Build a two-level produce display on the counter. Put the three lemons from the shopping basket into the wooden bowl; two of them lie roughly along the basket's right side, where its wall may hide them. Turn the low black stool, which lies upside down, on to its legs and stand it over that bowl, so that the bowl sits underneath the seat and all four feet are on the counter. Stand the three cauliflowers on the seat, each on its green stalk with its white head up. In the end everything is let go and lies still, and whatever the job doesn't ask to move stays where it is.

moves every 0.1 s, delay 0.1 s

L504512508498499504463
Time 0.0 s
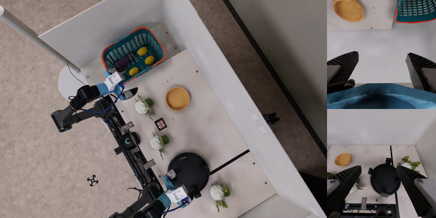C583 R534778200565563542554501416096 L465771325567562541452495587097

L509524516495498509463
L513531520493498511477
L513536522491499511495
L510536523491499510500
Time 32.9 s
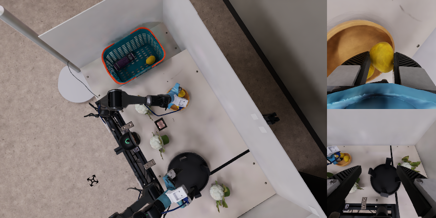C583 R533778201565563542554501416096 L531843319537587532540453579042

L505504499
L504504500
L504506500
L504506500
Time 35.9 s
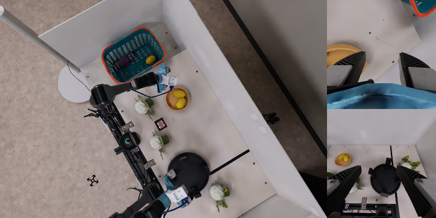C583 R533778201565563542554501416096 L511825343535590525519467592065

L484491523495494497500
L482494526494493497500
L477495532492492497500
L483494523494494497500
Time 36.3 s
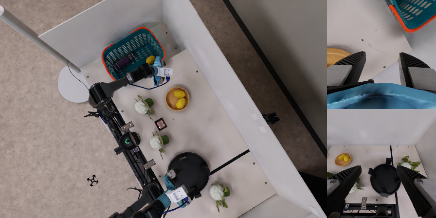C583 R533778201565563542554501416096 L505824353535591523510472595065

L484496522494494497500
L482500525493493497500
L478502531492492497500
L484501522494494497500
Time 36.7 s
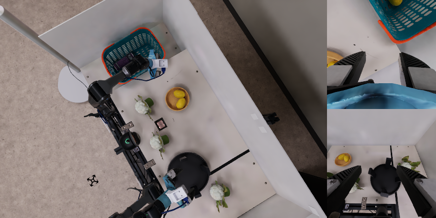C583 R533778201565563542554501416096 L498824362536591521501477597065

L484503521494494497500
L482506523493494496500
L478508529492492495500
L483505521494494496500
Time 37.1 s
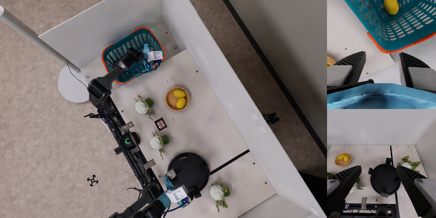C583 R533778201565563542554501416096 L492827371537591518492484598065

L485508519493495496500
L484512521492494495500
L481516525491493494500
L480523525490492493500
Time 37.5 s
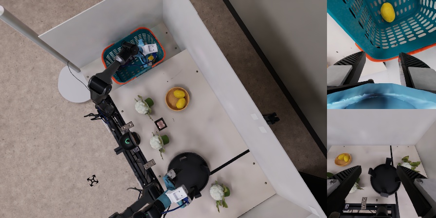C583 R533778201565563542554501416096 L485832379539591515483491598065

L483527522490493492500
L486530519490493492500
L490533516491493492500
L493536513491493493500
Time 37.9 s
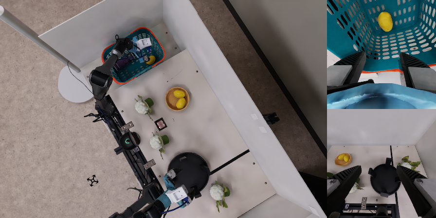C583 R533778201565563542554501416096 L479842386544589508474504596065

L495539510491493493500
L497540506491493493500
L499539504492494494500
L499535503493495495500
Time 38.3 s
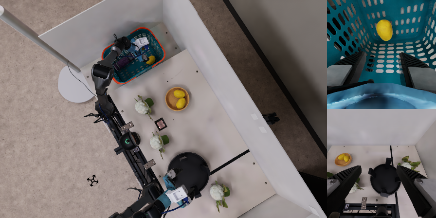C583 R533778201565563542554501416096 L477857388548587503467515593065

L500526502495496496500
L501521501496496496500
L502517501497497497500
L502515501498497497500
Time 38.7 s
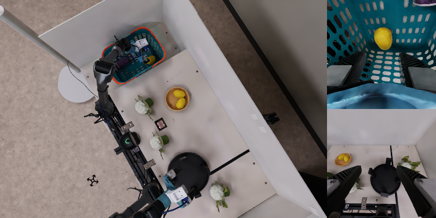C583 R533778201565563542554501416096 L477866389550587501464520591065

L502512500498498497500
L502509500498498498500
L501508500498498498500
L501507501498498498500
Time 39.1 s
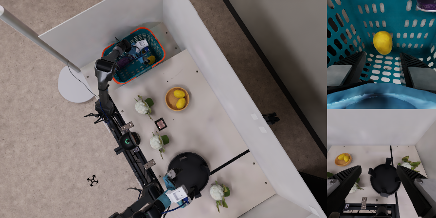C583 R533778201565563542554501416096 L477870388550586500463522590065

L501507501499498498500
L502507500499498498500
L502504501
hold
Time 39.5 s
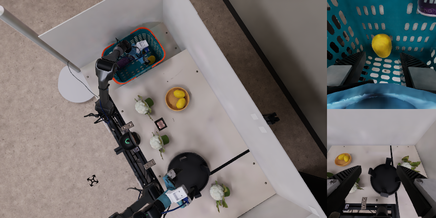C583 R533778201565563542554501416096 L477873389551586501461522589065

hold
hold
hold
hold
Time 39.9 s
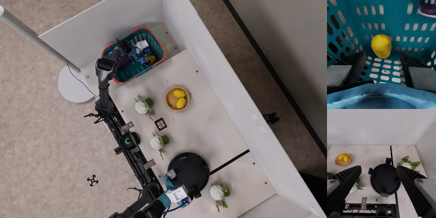C583 R533778201565563542554501416096 L478873389551586501461522589065

hold
hold
hold
hold
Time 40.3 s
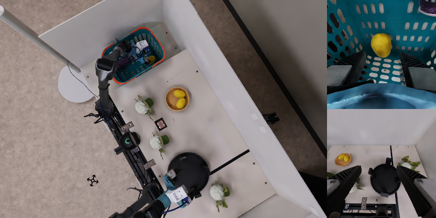C583 R533778201565563542554501416096 L478873389552586501461523589065

L504510498498500499500
L507518498
L508519499
L508516503
L510513505
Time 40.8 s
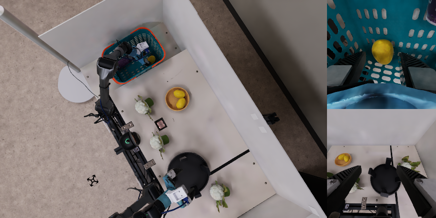C583 R533778201565563542554501416096 L478879387553585498460527588065

L511510505
L510508505
L508505505
L507504505
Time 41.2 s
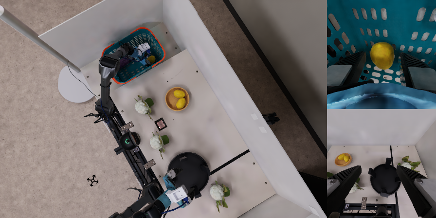C583 R533778201565563542554501416096 L481883387553585498460527588065

L507505505
L507506504
L508506504
L506503504502500500493
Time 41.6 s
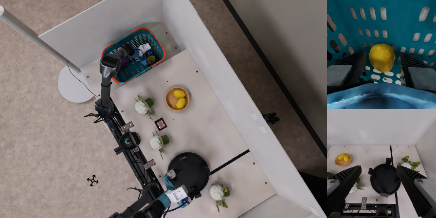C583 R533778201565563542554501416096 L482885387553585498460527588065

L505501505502500500493
L504499505502500500486
L504498505502500501486
L503498504502500501486
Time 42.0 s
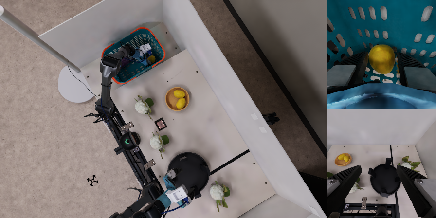C583 R533778201565563542554501416096 L482885387553585498460527588049

L503498504502500501486
L502499503502500501486
L501499502501500500486
L500499501501500500486
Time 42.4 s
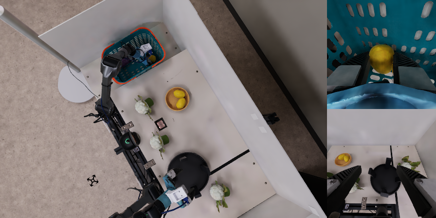C583 R533778201565563542554501416096 L483885388552585499460525588041

L500499501501500500493
L500499501500500500493
L500499500500500500493
hold
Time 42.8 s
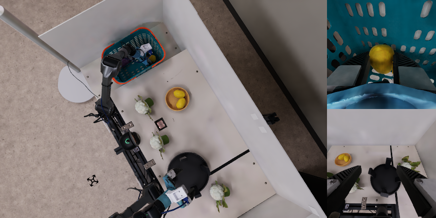C583 R533778201565563542554501416096 L483885388552585500460525588041

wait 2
L493487500
L486474501
L483456500500501499490
L482444499
L489437497499502499490
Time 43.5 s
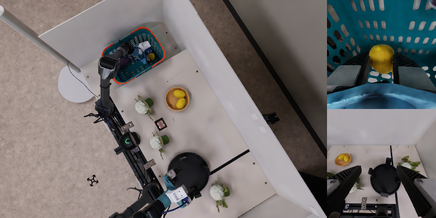C583 R533778201565563542554501416096 L480873390553585501461523589041

L497435495499503499490
L503434493500503500490
L506433490501503501490
L509434484501502502490
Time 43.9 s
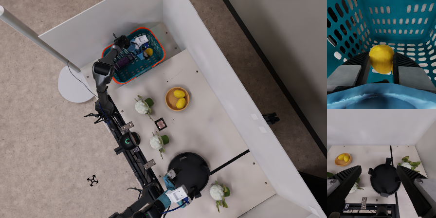C583 R533778201565563542554501416096 L480850389553584502463522591041

L510436479501502503490
L513440472500502505490
L515444467500502506490
L519458464500502507490
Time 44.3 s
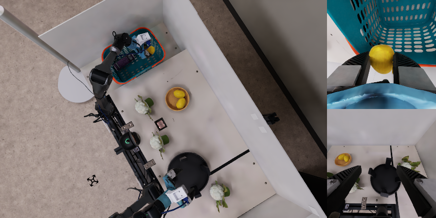C583 R533778201565563542554501416096 L485829382550587502465518592041

L520472464500502506490
L521481465499502506490
L513489478499501504490
L514493477499501504490
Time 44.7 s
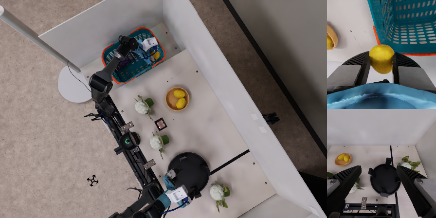C583 R533778201565563542554501416096 L492821370544590500468516593040

L517496473500501504490
L522497467500502504490
L516499475499502503490
L515502475499501503490
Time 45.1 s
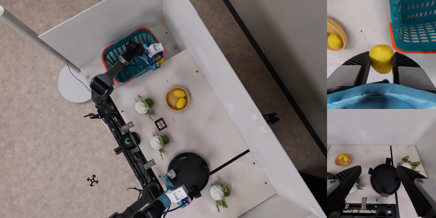C583 R533778201565563542554501416096 L499819361541591499470514594040

L515504471499501505490
L518505464499502506490
L513504473499502504490
L512505473499501504490
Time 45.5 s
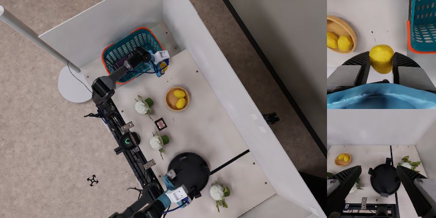C583 R533778201565563542554501416096 L505820351536593497472514595040

L512507470499501505490
L515508464499502506490
L511507473499501504490
L510510473499501505490
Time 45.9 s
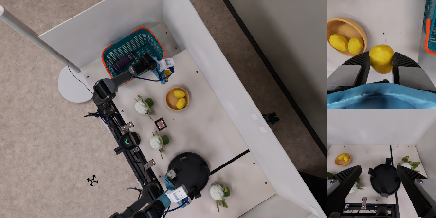C583 R533778201565563542554501416096 L510821341532595496474513596040

L511513470499501506490
L514516464499502507490
L510514474499501505490
L509515475499501505490
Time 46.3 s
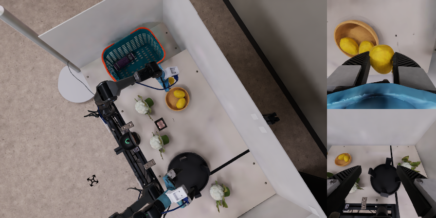C583 R533778201565563542554501416096 L515824331527596494476512596040

L510516473499501505490
L512518470499502506490
L511516475499502505490
L509514481500501504490
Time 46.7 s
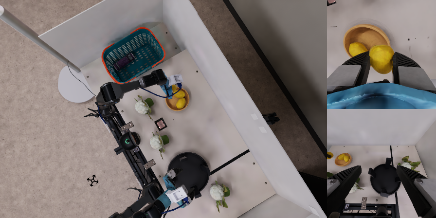C583 R533778201565563542554501416096 L518828321522597493478512597040

L506512486500500503490
L506511488500500503490
L505511490
L505510492501500502490
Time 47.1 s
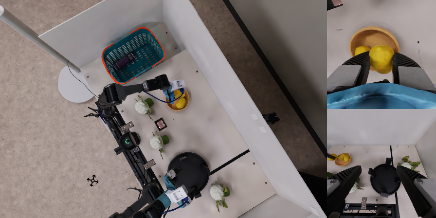C583 R533778201565563542554501416096 L520831316519598492478512597040

L505508494
L505508495501500502490
L505508495
L505508495
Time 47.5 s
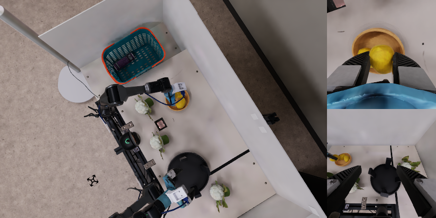C583 R533778201565563542554501416096 L521833314517598492479511597040

L504506496
L503505499
L502505501
L502505502
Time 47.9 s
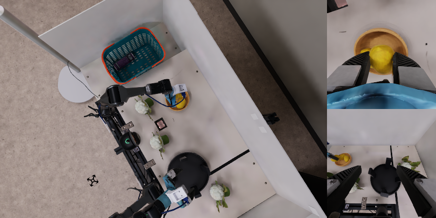C583 R533778201565563542554501416096 L521834312517598492479511597040

L502504502
L501504502
L501504501
L501502501
hold
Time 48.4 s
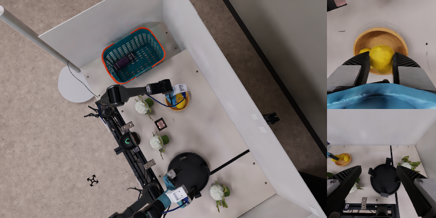C583 R533778201565563542554501416096 L522834313517598493478511597040

hold
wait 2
L501510494499501502490
L503517489499501503490
L503519487499501503490
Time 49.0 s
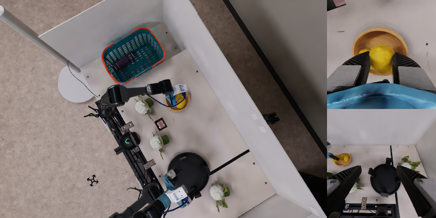C583 R533778201565563542554501416096 L522837312515599493479511597040

L502518490
L501515495500501502490
L501513498
L501511499
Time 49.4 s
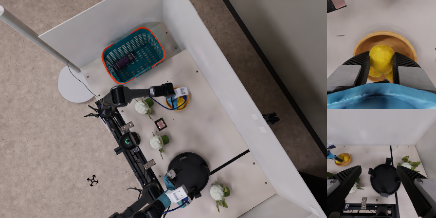C583 R533778201565563542554501416096 L523843309512599492479511597040

L501508499
L500507499
L500508499
L500509499
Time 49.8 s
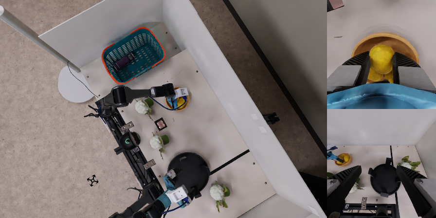C583 R533778201565563542554501416096 L523845309512599492479510597040

L500509499
L500506499500500500520
L500503499500500500520
L500501499500501500513
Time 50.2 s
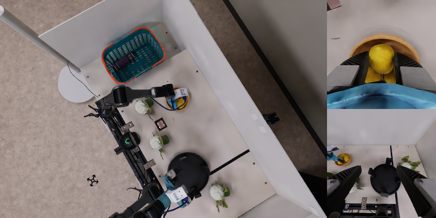C583 R533778201565563542554501416096 L523847309512599492479510597057

hold
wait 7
L499490500
L498480501
L494465503500498498500
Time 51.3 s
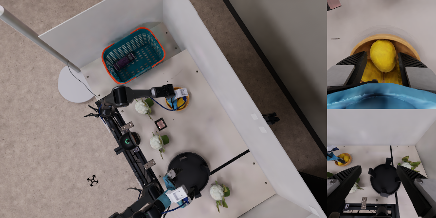C583 R533778201565563542554501416096 L523847309512599492479510597058

L491452504500496496500
L480450508497489495500
L469454511495483495500
L461466512493479497514
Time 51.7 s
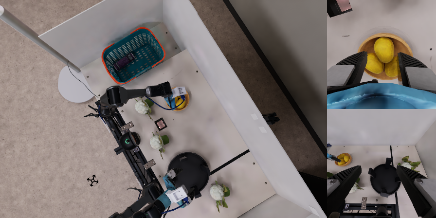C583 R533778201565563542554501416096 L517832310517598492473512596058

L459476508492479499514
L471486504493484500507
L474491502494486500500
L476493501494487500500
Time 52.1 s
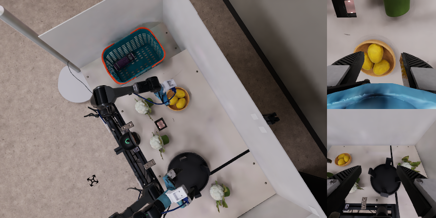C583 R533778201565563542554501416096 L506827313519598490456518588071

L477493501494487500500
L482493502495489499500
L485495501495490500500
L487497500496492500500
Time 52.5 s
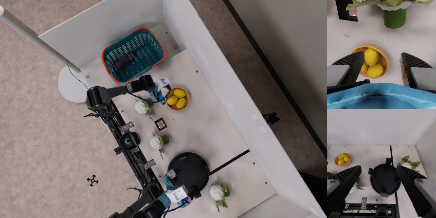C583 R533778201565563542554501416096 L500826313520597488447521582071

L489497499496492500500
L489497499496493500500
L490497499496493500500
L490498499496494500500
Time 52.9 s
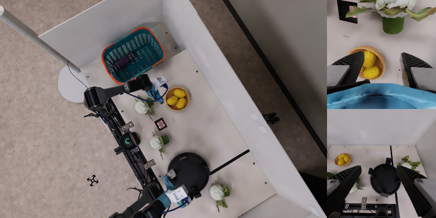C583 R533778201565563542554501416096 L496826314520597486442523578071

L492497499497494500500
L495497499498496500500
L497496500498497499500
L498496500
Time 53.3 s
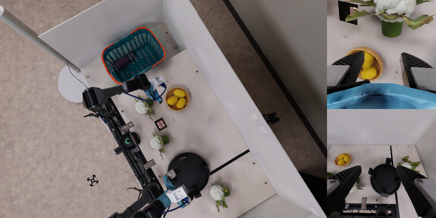C583 R533778201565563542554501416096 L494826313520597486439524576071

L498497500
L499497499
L499496499
L500497499
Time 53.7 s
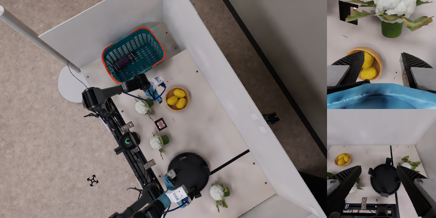C583 R533778201565563542554501416096 L494826313521597485438525575071

L499498500
hold
hold
hold
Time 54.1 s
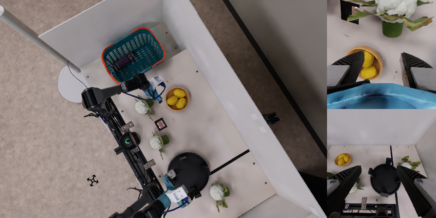C583 R533778201565563542554501416096 L494825314522596485438526574071

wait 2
L492503499498496502500
L483505498496492503500
L475515494493488505500
L471524490490486507500
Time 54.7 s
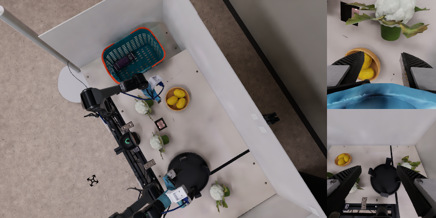C583 R533778201565563542554501416096 L489827313520596483432526569071

L481520492493490505500
L492524492495494504500
L500527492497497503500
L502531490496498503500
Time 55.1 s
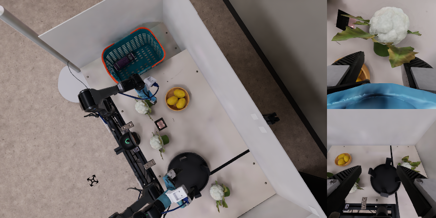C583 R533778201565563542554501416096 L483835310516596477424527560071

L502524492497499503500
L503521493
L504519494
L503519493
